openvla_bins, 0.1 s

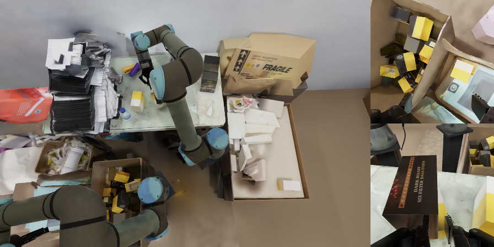R -205 -232 1222, 21 87 44, -97 25 -3, 26. L -681 517 898, 16 20 97, -88 48 5, 87. Camera 1186, 0 -34 -94

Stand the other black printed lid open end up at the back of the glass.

128 128 128 128 128 128 67 128 128 128 128 128 128 255
